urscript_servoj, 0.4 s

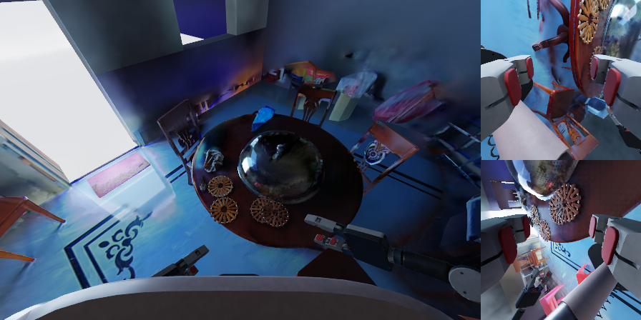R joints -143 36 -96 123 73 -14 -143, 337 -332 194, 51 57 -64, -45 -46 -77, 106. L joints -32 -95 114 -113 -20 20 -33, 233 177 92, 56 -50 -67, 48 -46 75, 106. Torso joints 265. Base. Camera 79 -1 950, 66 0 -75, 0 -100 1
servoj([-2.4876, 0.6244, -1.6756, 2.1522, 1.2786, -0.2453, -2.4892]) # right
rq_move(0) # right
servoj([-0.5639, -1.6646, 1.9888, -1.9703, -0.3485, 0.3480, -0.5825]) # left
rq_move(0) # left
set_torso([0.265])
set_base([0.000, 0.000, 0.0000])

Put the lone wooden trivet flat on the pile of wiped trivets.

set_base([0.020, 0.006, -0.0131])
